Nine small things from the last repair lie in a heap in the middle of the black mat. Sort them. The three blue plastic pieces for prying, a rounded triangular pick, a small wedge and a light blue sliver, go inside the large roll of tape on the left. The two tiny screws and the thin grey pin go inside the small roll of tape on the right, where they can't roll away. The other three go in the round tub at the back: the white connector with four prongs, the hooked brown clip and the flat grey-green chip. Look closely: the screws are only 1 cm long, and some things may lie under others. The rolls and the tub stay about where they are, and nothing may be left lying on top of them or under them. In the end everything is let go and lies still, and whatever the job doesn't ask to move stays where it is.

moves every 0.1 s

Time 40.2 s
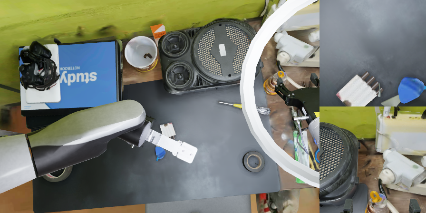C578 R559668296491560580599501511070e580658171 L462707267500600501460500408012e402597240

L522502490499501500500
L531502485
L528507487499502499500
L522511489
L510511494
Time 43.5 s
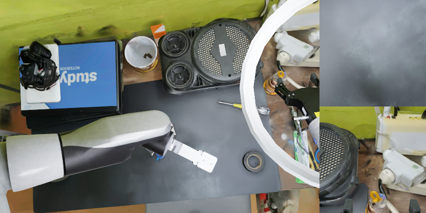C578 R559668296491560580599501511070e580658171 L475714262501600500458500409003e411604243

L500484499
L500481501
L501481502
L501489501
L501495501
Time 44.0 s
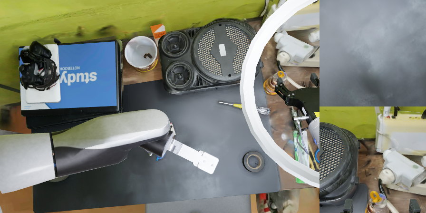C578 R559668296491560580599501511070e580658171 L475707261500600500458500409003e410600244

hold
hold
L504493499
L508487498500501500500
L528488494501506498500
L545492489502509497500
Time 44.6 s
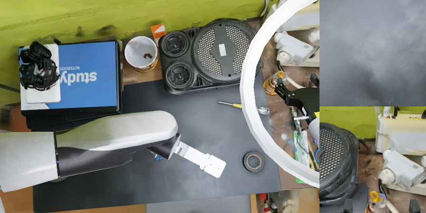C578 R559668296491560580599501511070e580658171 L482703260501600501454501411003e414599245

L557496485502511496500
L561498484501512496500
L563499484502512496500
L564498484502512496500
L563499483502512496500
